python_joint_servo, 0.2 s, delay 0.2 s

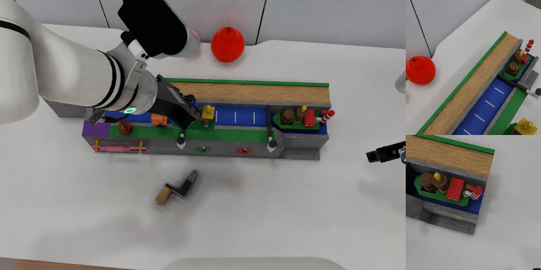R joints 65 43 -165 -105 91 44 35, 342 -275 171, 20 7 -98, 33 -94 0, 39. L joints -70 -49 144 114 95 46 -207, 360 78 278, 32 -38 -87, -76 -65 0, 17. Camera 112 40 771, 38 2 -93, 6 -100 0
right.servo_j([1.134, 0.755, -2.883, -1.830, 1.589, 0.760, 0.604])
right.gripper.move(0.039)
left.servo_j([-1.222, -0.864, 2.507, 1.992, 1.650, 0.796, -3.613])
left.gripper.move(0.017)

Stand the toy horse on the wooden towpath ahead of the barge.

left.servo_j([-1.352, -1.045, 2.538, 1.793, 1.675, 0.847, -3.646])
left.gripper.move(0.002)
